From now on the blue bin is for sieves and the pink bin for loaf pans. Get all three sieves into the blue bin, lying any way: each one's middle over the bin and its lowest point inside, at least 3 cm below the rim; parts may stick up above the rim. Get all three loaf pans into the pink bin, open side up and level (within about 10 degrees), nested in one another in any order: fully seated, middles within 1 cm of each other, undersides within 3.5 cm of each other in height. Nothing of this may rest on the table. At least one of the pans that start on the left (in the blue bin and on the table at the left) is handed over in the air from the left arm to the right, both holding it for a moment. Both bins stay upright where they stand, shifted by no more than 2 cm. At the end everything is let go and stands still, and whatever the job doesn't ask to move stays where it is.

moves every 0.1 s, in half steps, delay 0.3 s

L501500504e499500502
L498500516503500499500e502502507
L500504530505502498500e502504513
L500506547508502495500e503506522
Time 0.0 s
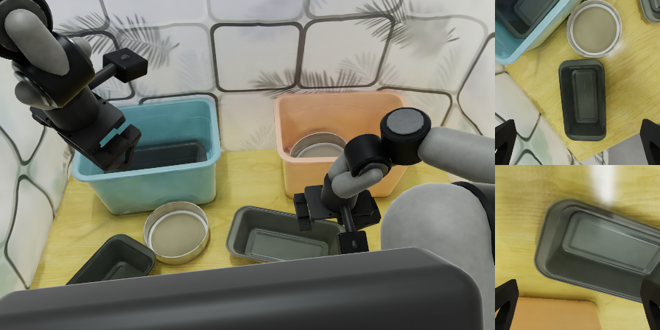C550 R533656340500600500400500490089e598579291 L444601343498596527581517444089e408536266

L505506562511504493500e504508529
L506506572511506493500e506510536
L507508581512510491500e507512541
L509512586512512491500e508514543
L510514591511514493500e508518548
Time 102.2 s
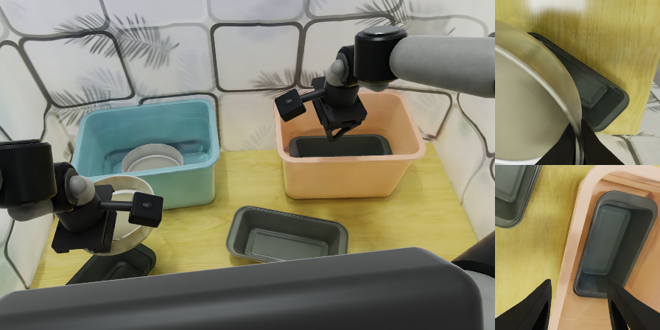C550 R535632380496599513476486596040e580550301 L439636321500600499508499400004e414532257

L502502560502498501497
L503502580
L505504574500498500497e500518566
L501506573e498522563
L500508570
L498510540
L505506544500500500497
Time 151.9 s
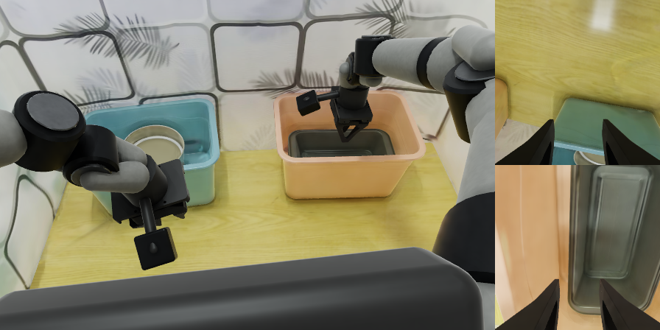C550 R547650396499600499496501600030e558558317 L466627329512598516404516476034e414532263

R493440478517494500500
R506476496506502500500
R512500502
R509504499
R509502499
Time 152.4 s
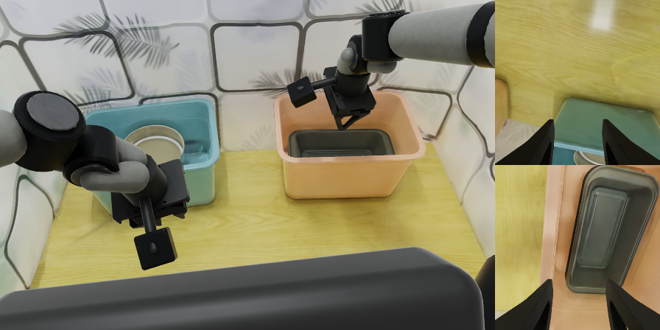C550 R541632388497599514483486598038e565542304 L466627329512598516404516476034e414532263

R507502498
R507502498
R504500499
hold
hold
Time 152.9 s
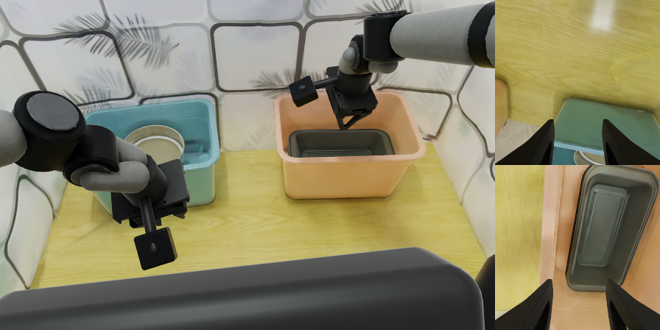C550 R542632388498599514484486598038e565542304 L466627329512598516404516476034e414532263

hold
hold
hold
hold
hold
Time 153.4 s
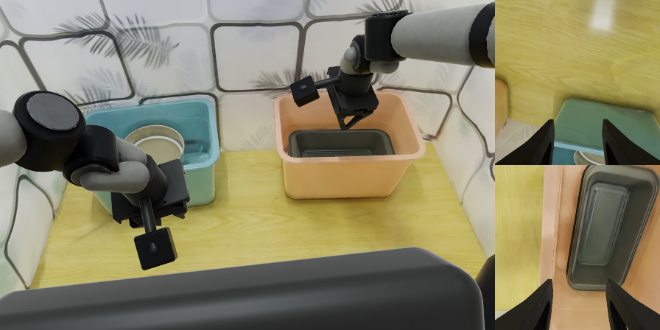C550 R542632388498599514485486598038e565542304 L466627329512598516404516476034e414532263

hold
hold
hold
hold
hold
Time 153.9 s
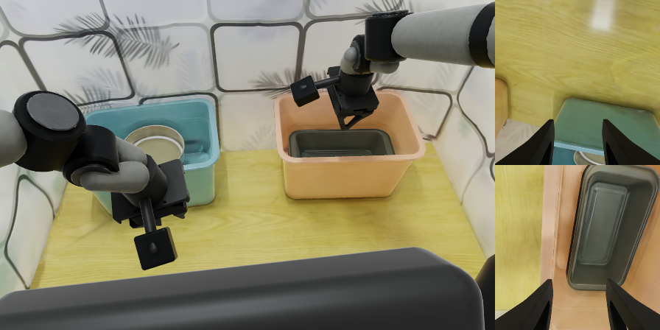C550 R543632388498599514485486598038e565542304 L466627329512598516404516476034e414532263

hold
hold
hold
hold
hold
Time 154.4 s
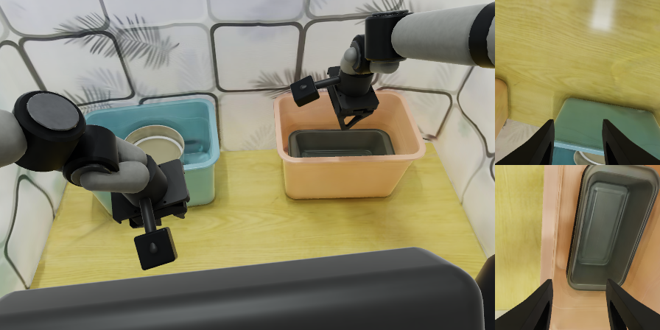C550 R543632388498599514485486598038e565542304 L466627329512598516404516476034e414532263

done
